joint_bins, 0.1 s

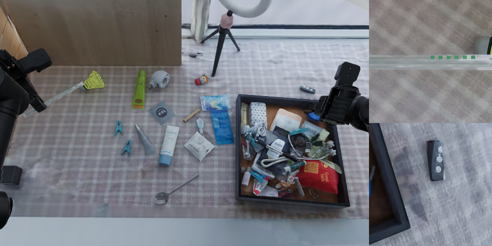R joints -46 -51 33 -67 -100 56 -48, 576 -469 36, 37 -17 -91, -38 -92 1, 49. L joints -60 39 -39 -55 -41 40 -89, 582 456 80, 11 8 -99, -80 -58 -13, 12. Camera 155 3 863, 42 -2 -91, -1 -100 2

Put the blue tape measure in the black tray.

129 128 128 128 128 127 129 146 128 128 128 128 128 128 128 0
